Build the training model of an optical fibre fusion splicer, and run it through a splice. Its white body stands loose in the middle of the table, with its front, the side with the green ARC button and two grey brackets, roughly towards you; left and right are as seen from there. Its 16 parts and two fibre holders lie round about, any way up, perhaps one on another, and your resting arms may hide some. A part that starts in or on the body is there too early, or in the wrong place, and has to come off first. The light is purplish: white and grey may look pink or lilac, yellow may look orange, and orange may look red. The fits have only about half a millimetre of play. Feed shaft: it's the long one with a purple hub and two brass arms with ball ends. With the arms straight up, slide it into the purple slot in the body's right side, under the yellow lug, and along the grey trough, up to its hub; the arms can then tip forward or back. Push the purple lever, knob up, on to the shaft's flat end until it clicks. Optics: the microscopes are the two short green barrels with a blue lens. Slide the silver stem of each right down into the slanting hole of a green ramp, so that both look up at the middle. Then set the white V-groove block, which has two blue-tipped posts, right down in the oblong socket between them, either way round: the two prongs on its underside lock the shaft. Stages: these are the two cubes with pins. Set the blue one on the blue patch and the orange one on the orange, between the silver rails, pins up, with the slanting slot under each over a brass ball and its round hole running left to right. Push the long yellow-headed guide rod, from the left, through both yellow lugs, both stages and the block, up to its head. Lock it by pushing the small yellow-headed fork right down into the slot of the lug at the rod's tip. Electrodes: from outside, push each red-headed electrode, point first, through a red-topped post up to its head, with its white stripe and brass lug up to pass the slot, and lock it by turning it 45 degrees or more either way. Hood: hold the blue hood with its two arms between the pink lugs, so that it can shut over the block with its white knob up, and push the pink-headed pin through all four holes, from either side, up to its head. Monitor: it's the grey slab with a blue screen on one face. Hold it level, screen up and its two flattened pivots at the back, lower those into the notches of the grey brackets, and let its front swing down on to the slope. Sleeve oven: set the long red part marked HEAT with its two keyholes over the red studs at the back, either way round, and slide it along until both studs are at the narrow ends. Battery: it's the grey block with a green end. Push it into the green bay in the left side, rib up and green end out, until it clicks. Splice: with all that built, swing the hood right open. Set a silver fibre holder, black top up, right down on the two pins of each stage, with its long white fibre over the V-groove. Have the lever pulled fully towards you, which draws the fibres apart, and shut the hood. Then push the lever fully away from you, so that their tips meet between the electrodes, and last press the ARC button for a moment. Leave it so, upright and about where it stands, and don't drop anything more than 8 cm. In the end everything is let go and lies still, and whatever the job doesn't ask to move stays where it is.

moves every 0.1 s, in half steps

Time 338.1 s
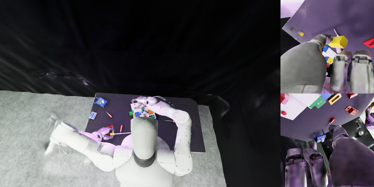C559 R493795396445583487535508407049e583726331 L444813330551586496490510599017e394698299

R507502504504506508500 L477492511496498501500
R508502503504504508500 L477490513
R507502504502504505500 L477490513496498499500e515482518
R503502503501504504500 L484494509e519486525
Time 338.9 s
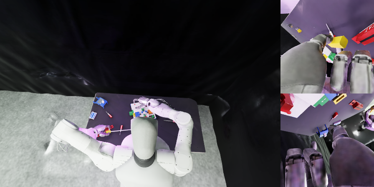C559 R496796398437578495526515405049e587729329 L434810335551585491487517598017e398692302

R507502504504506508500 L478492516496498499500e518488521
R506502502502506505500 L480494516494498498500
R505502504502504505500 L480492516494500498500
R505502504502502505500 L485494512
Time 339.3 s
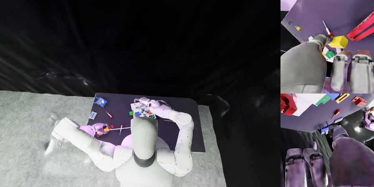C559 R497797399434575499522518404049e589731329 L430808338552584489487521597017e400690304

R506502502502504505500 L487494513496498501500e511494512
R505500504502506505500 L485494518494496500500e513492513
R505502504502506505500 L482494521494498498500
R507502504504506508500 L483494519492498497500
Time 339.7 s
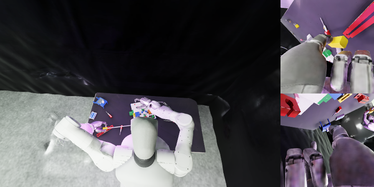C559 R499797400430572503517521404049e590733328 L426807342553584486485526595017e401689305

R508502503504504508500 L483492519492498499500
R506502502502504505500 L482492521494498500500
R505502504502506505500 L484494522494498498500
R503502503502504505500 L489496513
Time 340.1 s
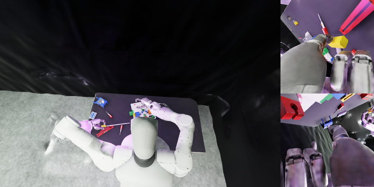C559 R500797400428569507513524404049e591734327 L423806346554583483484530594017e401689305

L497498516494498498500
L498498525491496497500
L497498527490496499500
L497498527492496499500
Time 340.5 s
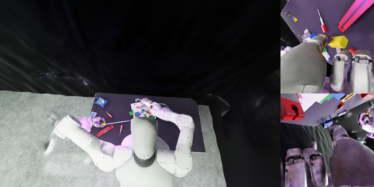C559 R500798401427568508513524404049e591735327 L422805351555580479482537591017e401690307

L497498528492496499500
L497500527490496499500
L499500523492498497500e487514494
L505502516494498498500e485516489
